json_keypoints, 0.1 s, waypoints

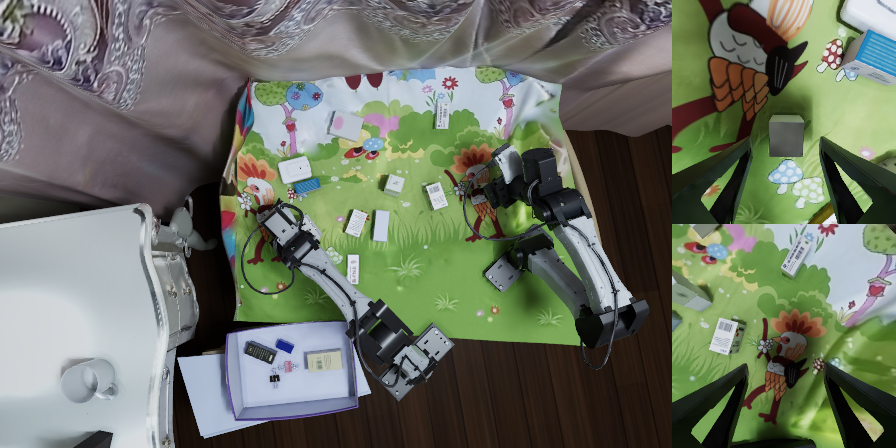R 206 -266 134, 48 -7 -88, -16 -99 -1, 81. L 463 187 51, 24 -4 -97, -13 -99 1, 72. Camera 335 159 1288, 6 -6 -100, -70 -71 0
{"right": {"points": [148.9, -257.6, 239.1, 214.2, -216.0, 134.5, 197.9, -315.6, 133.4]}, "left": {"points": [434.4, 191.5, 167.1, 457.3, 141.4, 51.0, 469.1, 232.6, 50.4]}}

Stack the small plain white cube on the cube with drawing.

{"right": {"points": [148.4, -257.3, 238.4, 214.0, -215.9, 133.8, 198.2, -316.0, 133.4]}, "left": {"points": [433.3, 191.0, 143.5, 454.9, 141.3, 27.2, 467.1, 231.1, 26.4]}}
